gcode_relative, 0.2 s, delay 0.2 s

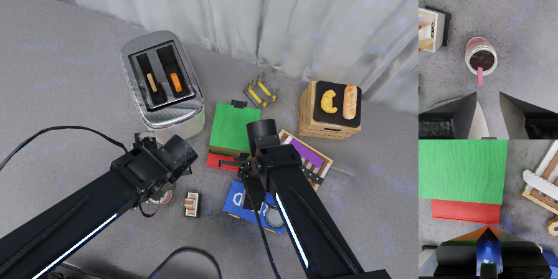R 387 -62 72, 9 12 -99, 17 -98 -10, 0. L 284 156 140, 8 24 -97, -46 87 18, 31. Camera 245 5 797, 25 7 -97, 27 -96 0

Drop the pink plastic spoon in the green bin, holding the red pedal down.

T1 G91 G1 X0.7 Y0.0 Z-0.7 A0.0 B-0.1 C0.2 S0.0
T2 G91 G1 X-0.8 Y-0.3 Z0.1 A0.0 B0.0 C0.0 S30.0
